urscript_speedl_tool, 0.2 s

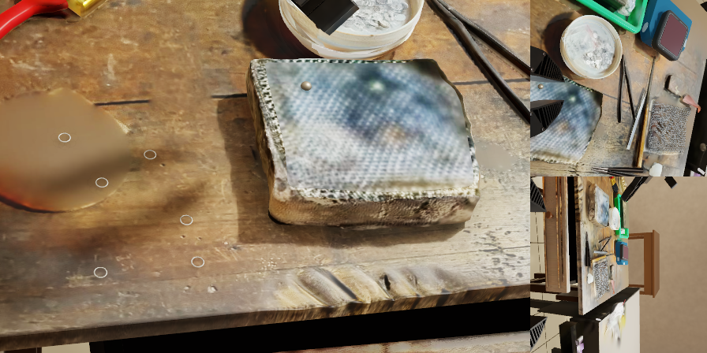R 492 478 152, -15 25 96, 99 1 15, 94. L 124 578 662, 56 76 33, 50 0 -86, 19. Camera 708, 11 75 65, 99 -14 0

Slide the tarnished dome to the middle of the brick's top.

speedl(in_tool([0.000, 0.000, 0.000, 0.00, 0.00, 0.00]), a=5) # right
rq_move(0) # right
speedl(in_tool([-0.042, -0.007, 0.058, 0.00, 0.00, 0.00]), a=5) # left
rq_move(206) # left
